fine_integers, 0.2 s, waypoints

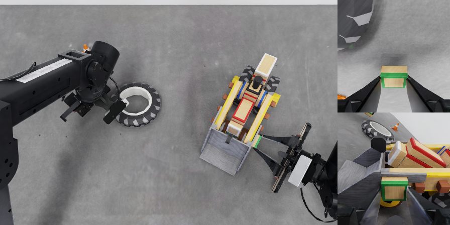R 301 -217 73, 59 77 -23, 75 -42 52, 31. L 433 223 43, 31 31 -90, -79 62 -6, 30. Camera -3 2 716, 51 0 -86, 1 -100 1
30105,-21743,7258,-17027,-15550,-17972,3064,43290,22259,4339,-12025,24304,1983,3047

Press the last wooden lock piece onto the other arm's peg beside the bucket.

30100,-21741,7255,-17017,-15546,-17964,0,42918,19968,6161,-12468,25202,-104,0
